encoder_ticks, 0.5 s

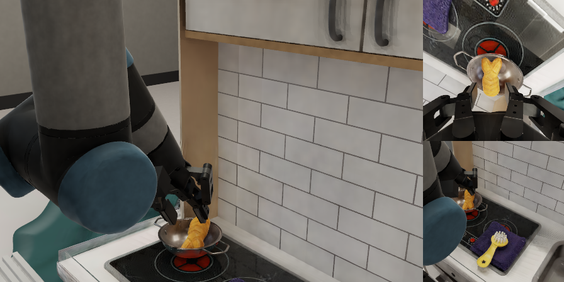R joints -181 -69 158 -209 -84 145, 374 150 68, 50 9 -86, -52 83 -22, 40. Camera -17 -364 392, 62 72 -32, 76 -65 0
-14,1265,3843,-331,1087,3700,40

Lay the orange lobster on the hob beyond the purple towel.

-6,1388,3807,-426,1083,3709,40
